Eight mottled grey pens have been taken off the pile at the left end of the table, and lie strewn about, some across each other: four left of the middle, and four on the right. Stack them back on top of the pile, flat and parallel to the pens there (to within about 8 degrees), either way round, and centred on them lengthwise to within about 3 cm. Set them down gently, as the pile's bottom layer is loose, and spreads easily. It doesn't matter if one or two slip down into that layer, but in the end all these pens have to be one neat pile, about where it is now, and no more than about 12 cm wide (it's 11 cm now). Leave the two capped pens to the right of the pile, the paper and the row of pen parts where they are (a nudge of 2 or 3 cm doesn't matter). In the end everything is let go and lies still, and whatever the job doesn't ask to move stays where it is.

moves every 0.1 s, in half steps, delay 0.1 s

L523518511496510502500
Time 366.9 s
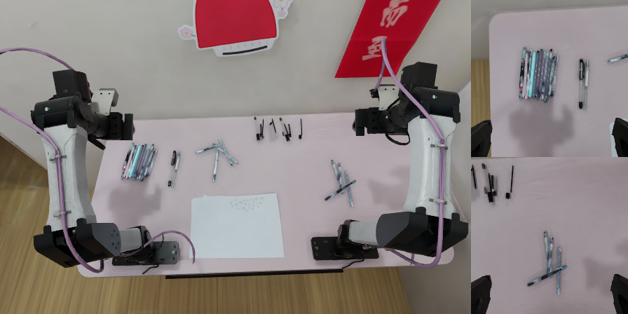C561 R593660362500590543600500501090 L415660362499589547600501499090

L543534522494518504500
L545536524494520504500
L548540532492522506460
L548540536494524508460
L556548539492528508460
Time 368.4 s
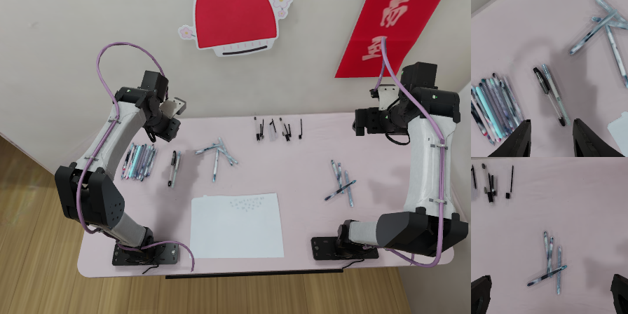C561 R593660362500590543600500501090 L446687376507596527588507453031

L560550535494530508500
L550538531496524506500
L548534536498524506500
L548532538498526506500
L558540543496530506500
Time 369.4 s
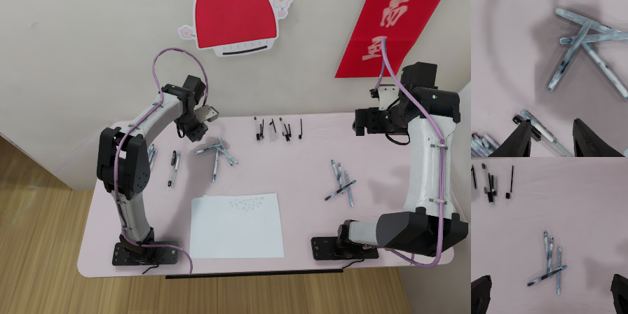C561 R593660362500590543600500501090 L465707386505599515567507426031

L537550516488538509500
L529542517490536507500
L520536509488536509500
L512530501488536509500
L508526496488534509500
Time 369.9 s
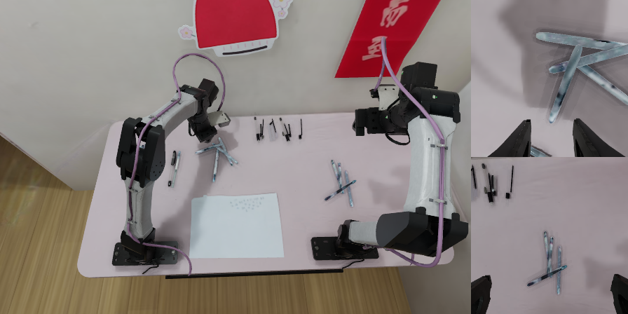C561 R593660362500590543600500501090 L471717390504600509550506414031

L506522492488528509500
L503520490486526509500
L503518490486524507500
L499520488486524507500
L497516486488518507500
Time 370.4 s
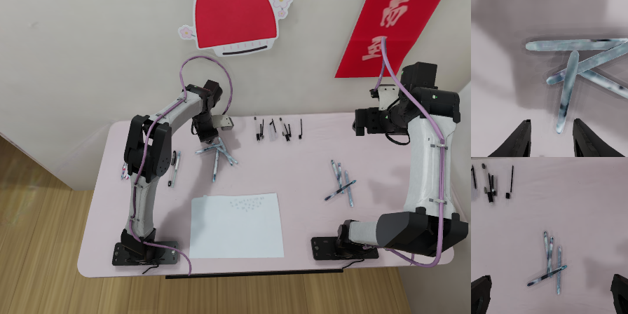C561 R593660362500590543600500501090 L472721391501600505536504407031

L499512486488514507500
L499510488490512505500
L499508488492510504500
L499508488492508504500
L499508488492504502500
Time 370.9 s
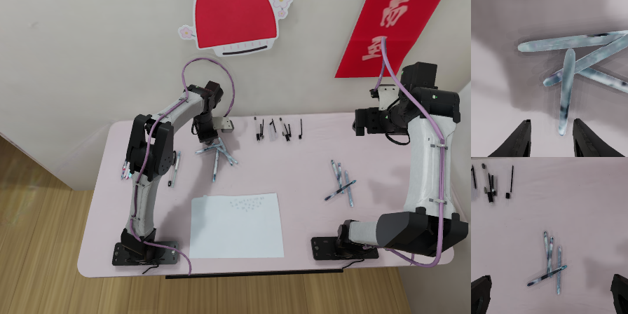C561 R593660362500590543600500501090 L472722391500600503529503404031

L501508488492504502500
L501508486492504502500
L501508486492502502500
L501508486492502502500
L501508486492502502500
L501508486492502502500
L499508488492502502500
L499508488492502502500
L499508488492502502500
L499506490492502502500
L501504490494502502500
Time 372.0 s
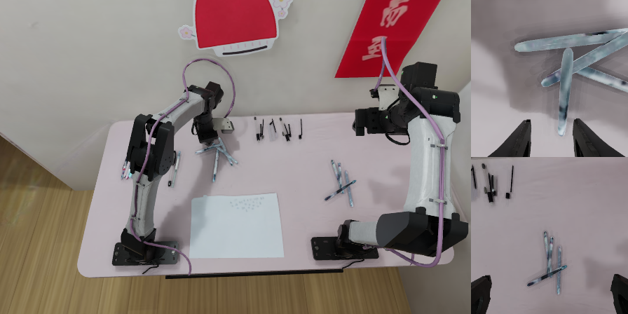C561 R593660362500590543600500501090 L472723390499600502529502404031

L501504490494502502500
L502502492494502500500
L500502492
L500502492
L500502492
L500502492
L500502492
L500502494
L502500496
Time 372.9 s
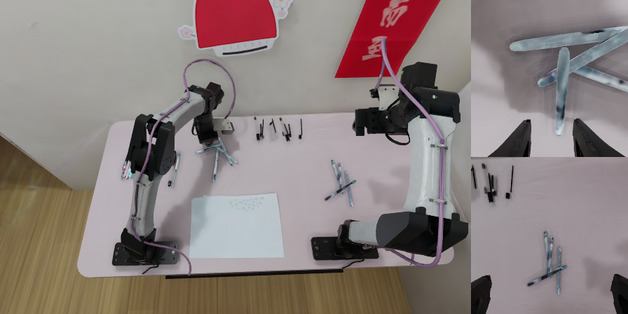C561 R593660362500590543600500501090 L472723390498600500528501404031

L502500496
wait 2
L500504496
L498508492
L493514490
L493514488
L493512490502502498500
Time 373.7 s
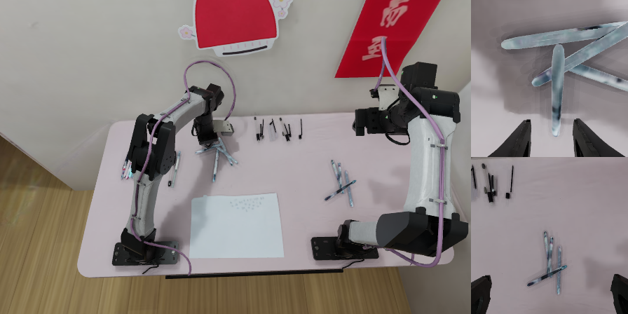C561 R593660362500590543600500501090 L471725388498600498527499404031

L496508494
L496506496504502498500
L498496500506502496500
L502494506508502496500
L500500504508500496500
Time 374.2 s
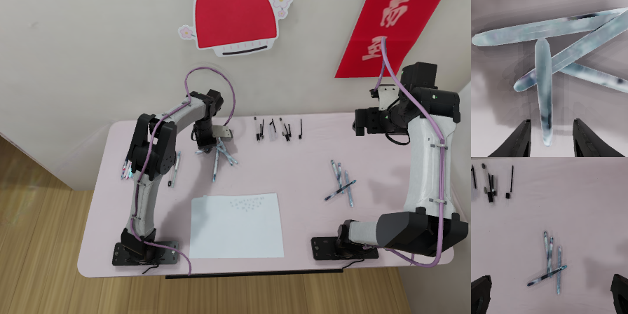C561 R593660362500590543600500501090 L470729386497600496526497403031

L502498506508500496500
L502500506508500496500
L502500508508500496500
L502502506506500496500
L500504504506500498500
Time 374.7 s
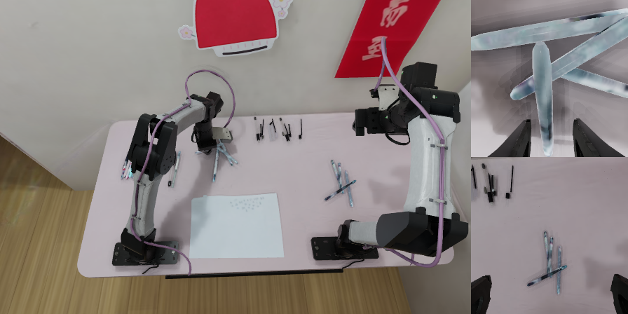C561 R593660362500590543600500501090 L470732386497600497525498403031

L500508504
L500510502
L500512502
L500516502
L498518500
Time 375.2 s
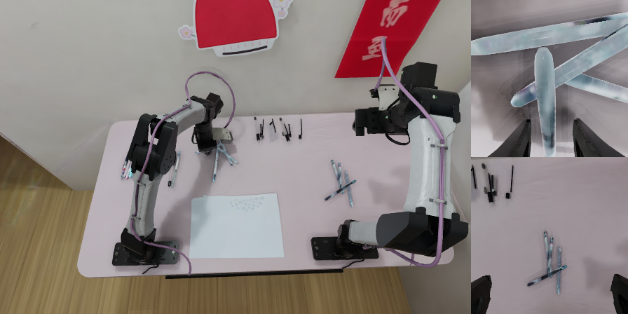C561 R593660362500590543600500501090 L470733386498600498525499403031

L498520500
L498522502
L498522500
L500500500
L500500500
L500498502
hold
L500502504
L500504504
L498504504502500500477
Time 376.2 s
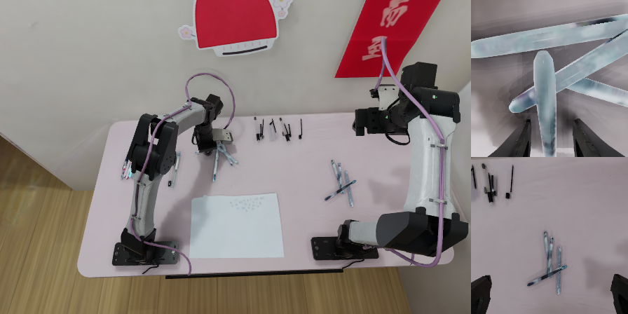C561 R593660362500590543600500501090 L470734386498600499525499403031

L498504504502500500477
L500504502502500500489
L500504502
L500504502
L498504504
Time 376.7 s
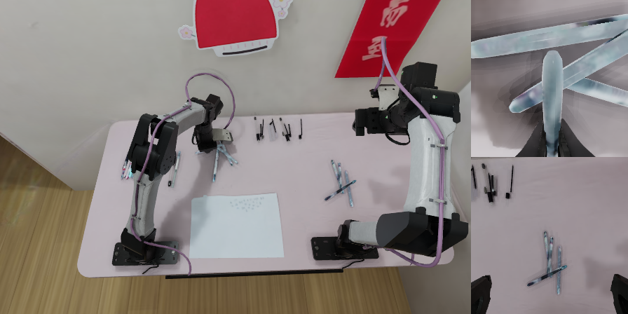C561 R593660362500590543600500501090 L470734386498600499525499403007

L498480504
L498454504
L486426501502488500500
L474402497502476500500
L447404489502468500500
L425408486504460498500
L413422484504458498500
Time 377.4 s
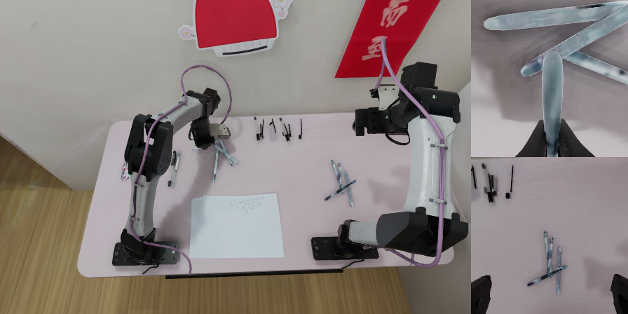C561 R593660362500590543600500501090 L467725386498600498533499406007

L409446475502460500500
L410462473500462500500
L412468471500464500500
L435470481502472500500
L435470481504472500500
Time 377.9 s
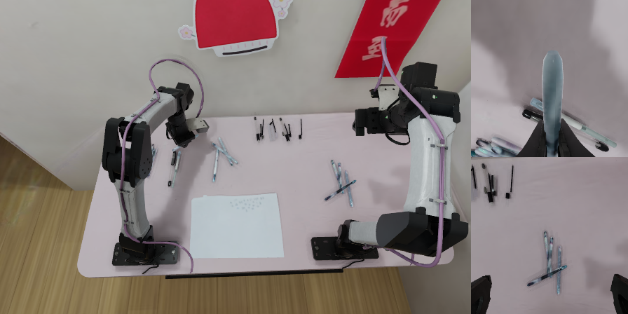C561 R593660362500590543600500501090 L449718383498600497554499416007

L429472482506470500500
L417474476504466500500
L431474486508472500500
L431478490508472500500
L431482486508472500500
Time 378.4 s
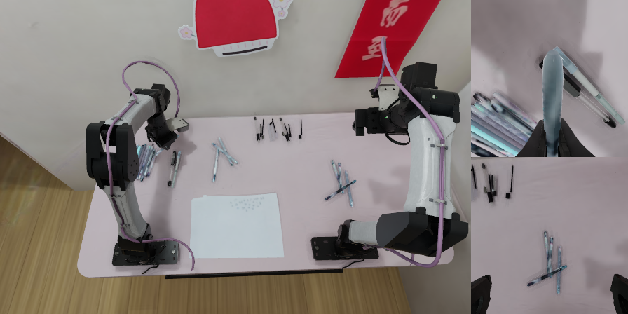C561 R593660362500590543600500501090 L434717380498600495569498427007

L419486486508468500500
L433484489508472500500
L433488491510470499500
L433494491510468501500
L433496489508468502500
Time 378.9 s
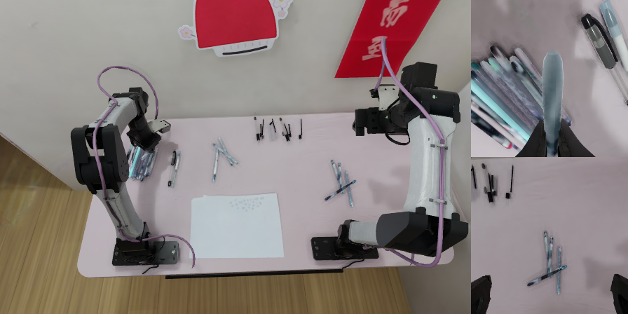C561 R593660362500590543600500501090 L420717377499600495580498440007

L431504492508462502500
L442510493510460501500
L454514494508464502500
L468516498508462502500
L478516505508464502500
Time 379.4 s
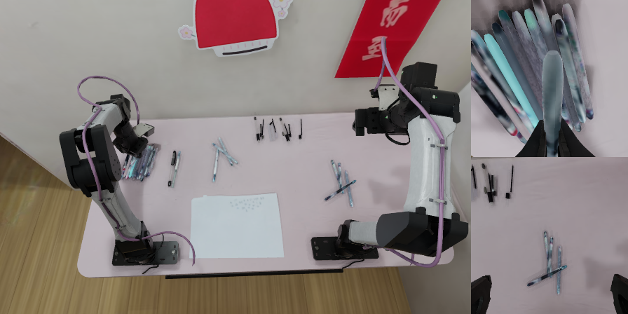C561 R593660362500590543600500501090 L409721374500600495591498459007

L486520503508466502500
L488518503506470502500
L492518500504472502500
L492518502504472502500
L494522500502472500500
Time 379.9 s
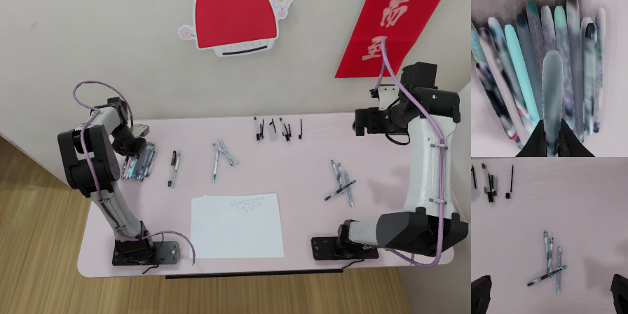C561 R593660362500590543600500501090 L407724374499600498597500475007

L494520498502478500500
L494516498502482500500
L496514498502484500500
L496510498502486500500
L496510496500490500500
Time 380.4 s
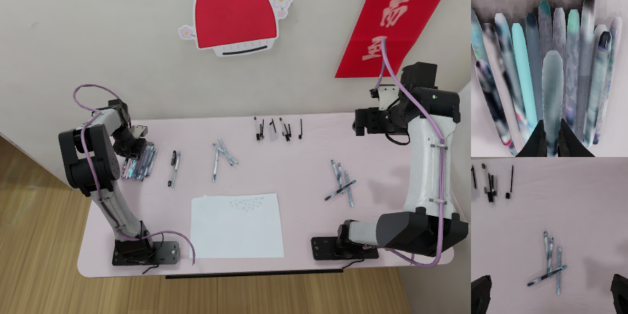C561 R593660362500590543600500501090 L406726375499600499599501484007

L496510496500492500500
L496508496500494500500
L496508496
L496506496
L496506496
L498506494
L498506494
L498506494
L496506496
L496506496
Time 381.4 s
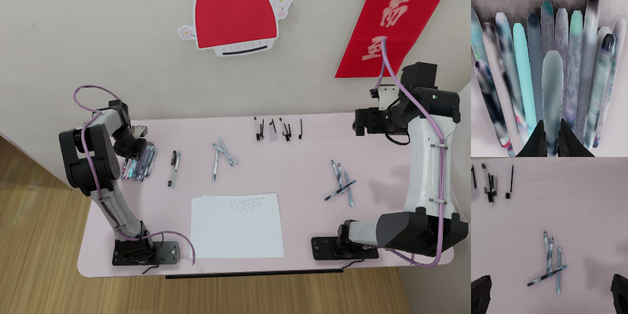C561 R593660362500590543600500501090 L406727374499600498599501485007

L496504496
L498504496
L498502496
L498502498
hold
L498502498
hold
hold
hold
L498502498
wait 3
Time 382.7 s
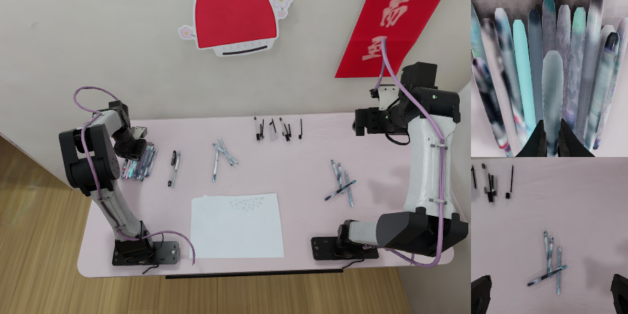C561 R593660362500590543600500501090 L406728374499600498599501487007

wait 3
L498504498
L498510494
L496514492
L496514494
L496510500
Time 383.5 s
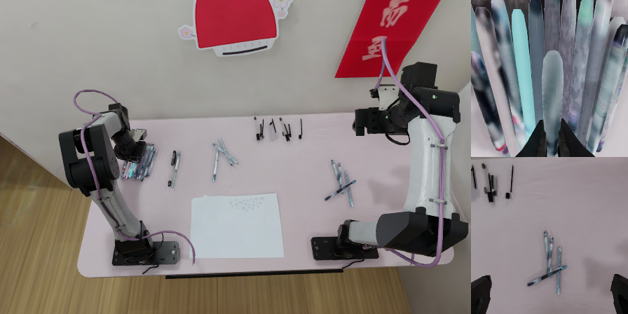C561 R593660362500590543600500501090 L406730372499600498599501488007

L498510504
L500506504
L500506502
hold
hold
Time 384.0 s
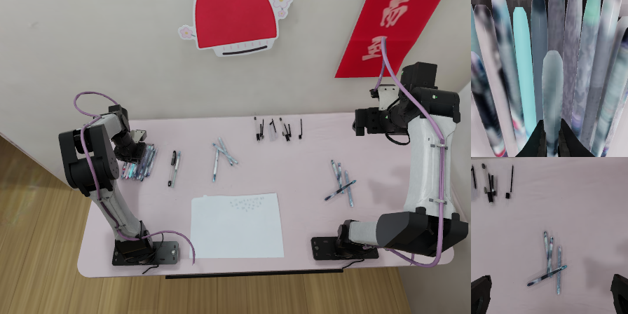C561 R593660362500590543600500501090 L405731373499600499599501489007

hold
hold
L500502500498502500507
L500502500498502500507
L500502500498502500505
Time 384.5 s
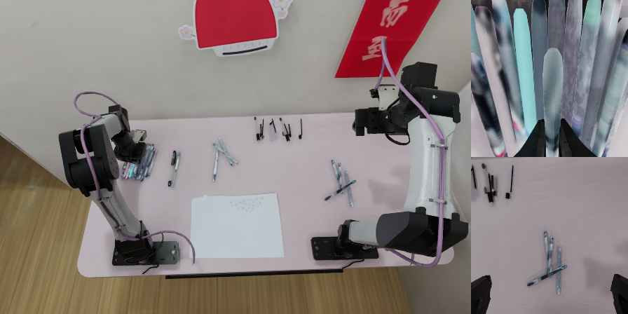C561 R593660362500590543600500501090 L405731373499600499599501489011

hold
hold
hold
L500474502
L500448502
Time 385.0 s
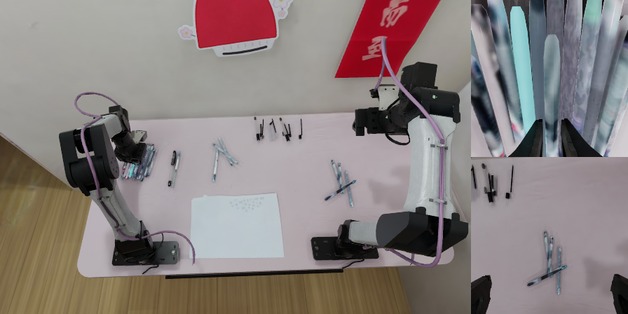C561 R593660362500590543600500501090 L405731372499600498599501488013

L514422505502490500500
L530406508502482500500
L557412511502474500515
L579424514502470500515
L587444512502466500508
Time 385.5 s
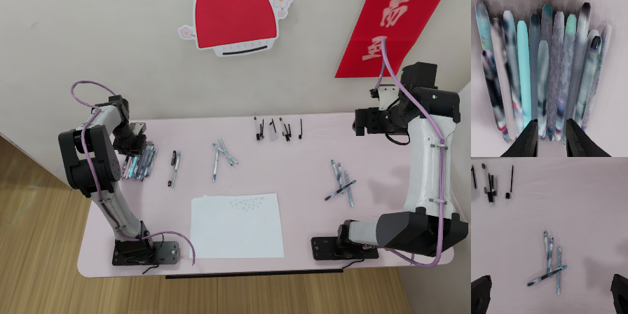C561 R593660362500590543600500501090 L409721375499600498600501494024

L587456510500462500500
L583460514502458500500
L581462518504458500500
L583472518502458500500
L585480518500458500500
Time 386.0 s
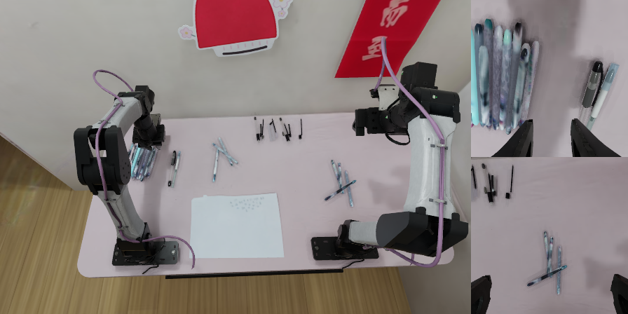C561 R593660362500590543600500501090 L427715379499600498599502510027

L585488518498460500500
L585494516498460500500
L585494514498458500500
L581494514498458500500
L583496516498458500500
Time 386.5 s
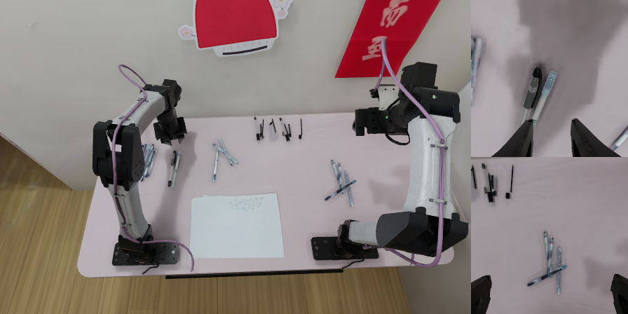C561 R593660362500590543600500501090 L445714384499600499596502529027

L583500516498458500500
L583502514498460500500
L583508514498460500500
L581512514498458500500
L573512512498460500500
